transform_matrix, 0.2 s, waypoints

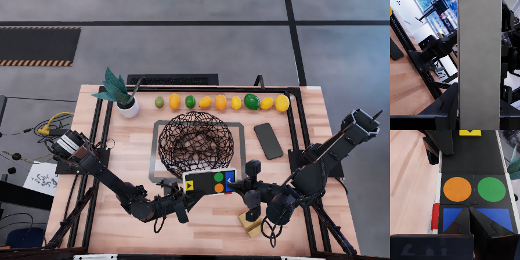R -154 -99 268, 27 83 -49, 84 5 54, 0. L -177 -3 250, 34 -94 1, -52 -18 83, 13. Camera -308 14 1038, 41 1 -91, 1 -100 0
right matrix: -0.469 0.841 0.269 -0.154 0.561 0.048 0.827 -0.099 0.683 0.538 -0.494 0.268; gripper: 0.000
left matrix: 0.781 -0.523 0.342 -0.177 0.291 -0.180 -0.940 -0.003 0.553 0.833 0.012 0.250; gripper: 0.013

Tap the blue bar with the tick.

right matrix: -0.473 0.840 0.266 -0.151 0.561 0.054 0.826 -0.098 0.680 0.540 -0.496 0.262
left matrix: 0.778 -0.528 0.340 -0.175 0.288 -0.181 -0.940 -0.003 0.558 0.830 0.011 0.250; gripper: 0.000
